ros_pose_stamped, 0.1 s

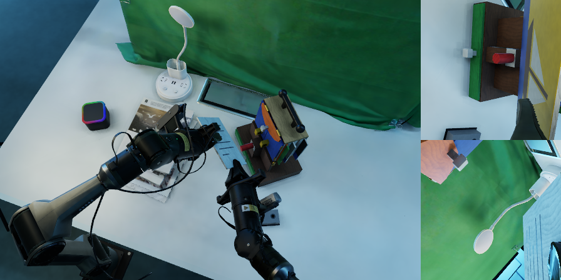R 327 21 230, 84 43 -32, -53 55 -65, 4. L 348 99 281, 58 -35 -74, 52 -54 66, 35. Camera 31 -19 1020, 39 15 -91, 35 -94 0
right_pose: {position: {x: 0.3271, y: 0.0210, z: 0.2296}, orientation: {x: -0.469, y: 0.664, z: -0.085, w: 0.576}}
right_gripper: {position: 0.0039}
left_pose: {position: {x: 0.3484, y: 0.0987, z: 0.2806}, orientation: {x: 0.853, y: 0.376, z: 0.207, w: 0.298}}
left_gripper: {position: 0.0349}

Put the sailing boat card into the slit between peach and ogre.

right_pose: {position: {x: 0.3213, y: 0.0048, z: 0.2310}, orientation: {x: -0.464, y: 0.675, z: -0.062, w: 0.571}}
right_gripper: {position: 0.0000}
left_pose: {position: {x: 0.3363, y: 0.1106, z: 0.2965}, orientation: {x: 0.855, y: 0.371, z: 0.217, w: 0.291}}
left_gripper: {position: 0.0355}
